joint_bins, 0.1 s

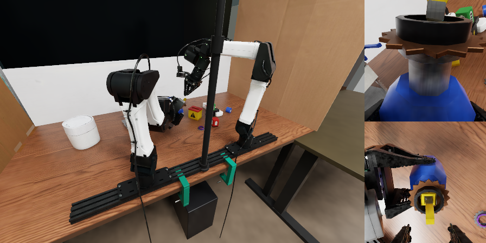R joints 27 85 87 -71 -18 -9, 266 -57 261, 17 41 -89, 65 -73 -21, 29. L joints -38 87 18 57 10 25, 283 -12 156, 64 -74 -21, -75 -54 -39, 54. Camera -386 284 528, 77 -37 -51, -43 -90 0

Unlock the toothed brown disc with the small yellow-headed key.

119 113 102 158 111 130 79 128 128 128 128 128 128 111
